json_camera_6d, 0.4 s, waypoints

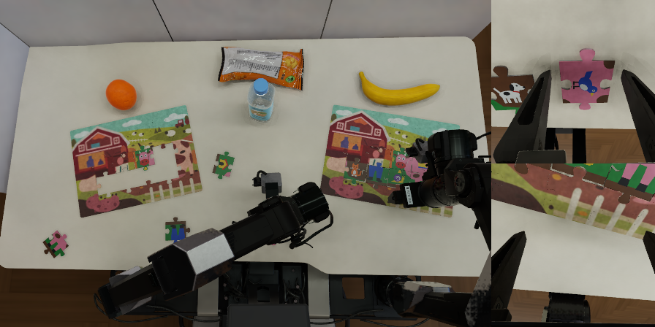R 370 73 763, 4 19 98, 99 -11 -2, 97. L 63 139 814, 4 20 98, 100 -5 -3, 59. Camera 849, -5 -19 -98
{"right": {"position": [0.370, 0.073, 0.763], "rotation": [-0.105, -0.976, 0.190, 0.994, -0.111, -0.023], "gripper": 0.097}, "left": {"position": [0.063, 0.139, 0.814], "rotation": [-0.044, -0.979, 0.200, 0.998, -0.052, -0.034], "gripper": 0.059}}

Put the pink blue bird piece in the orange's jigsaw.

{"right": {"position": [0.370, 0.074, 0.763], "rotation": [-0.105, -0.976, 0.190, 0.994, -0.111, -0.023], "gripper": 0.098}, "left": {"position": [0.063, 0.141, 0.822], "rotation": [-0.036, -0.981, 0.191, 0.998, -0.044, -0.038], "gripper": 0.059}}
